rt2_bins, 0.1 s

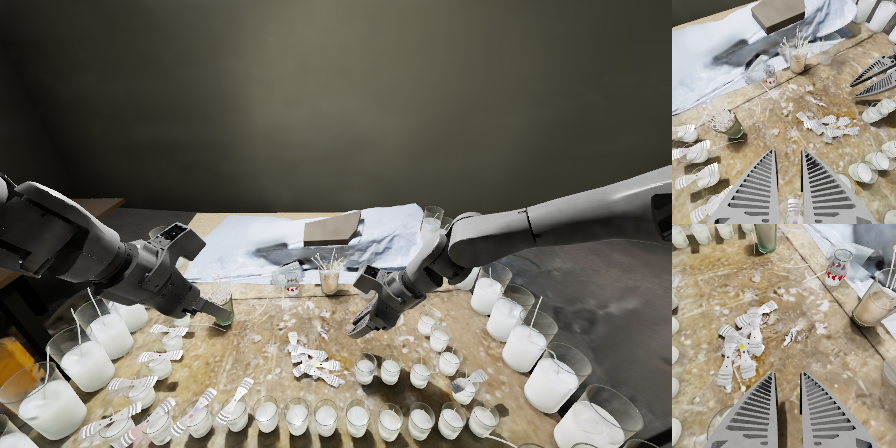R 528 -35 79, 22 44 -87, 93 -37 5, 31. L 446 262 236, 44 -25 -86, -49 -87 0, 32. Base. Camera 47 25 678, 86 -1 -50, -1 -100 1

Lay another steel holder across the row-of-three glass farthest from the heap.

0 111 140 121 123 135 126 185 128 128 128 128 128 128 185 128 128 128
